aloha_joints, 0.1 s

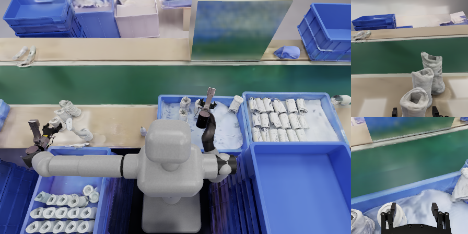R joints 2 5 -12 -128 46 60 -66, 466 -247 184, 80 -29 -53, -34 -94 1, 69. L joints -32 88 95 -45 -118 -27 -45, 350 755 102, 91 7 -42, 6 -100 -5, 70. Camera -199 -11 1237, 47 -2 -88, -2 -100 1
[-0.550, 1.536, 1.661, -0.787, -2.063, -0.476, -0.779, 0.99, 0.039, 0.094, -0.214, -2.235, 0.795, 1.049, -1.157, 0.98]

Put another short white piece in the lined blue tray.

[-0.554, 1.433, 1.655, -0.658, -2.070, -0.454, -0.797, 1.00, 0.039, 0.094, -0.214, -2.235, 0.795, 1.049, -1.157, 1.00]
